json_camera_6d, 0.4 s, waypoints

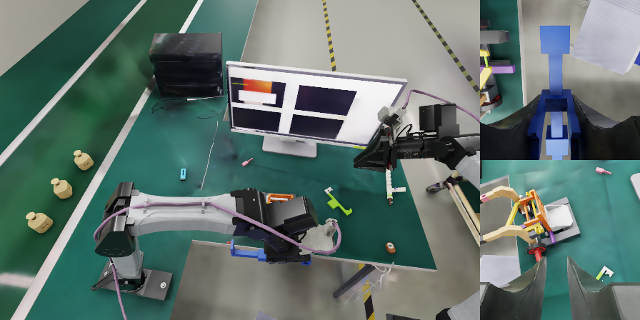R 326 3 739, -89 4 45, 34 -59 73, 21. L 112 244 685, 50 58 65, -9 78 -62, 30. Camera 869, 0 -61 -79
{"right": {"position": [0.326, 0.003, 0.739], "rotation": [-0.293, -0.808, -0.512, 0.339, -0.588, 0.734], "gripper": 0.021}, "left": {"position": [0.112, 0.244, 0.685], "rotation": [0.863, -0.251, -0.438, -0.089, 0.778, -0.622], "gripper": 0.030}}

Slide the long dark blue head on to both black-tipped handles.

{"right": {"position": [0.326, 0.003, 0.739], "rotation": [-0.292, -0.809, -0.511, 0.339, -0.587, 0.735], "gripper": 0.021}, "left": {"position": [0.117, 0.232, 0.707], "rotation": [0.868, -0.254, -0.427, -0.073, 0.785, -0.615], "gripper": 0.000}}
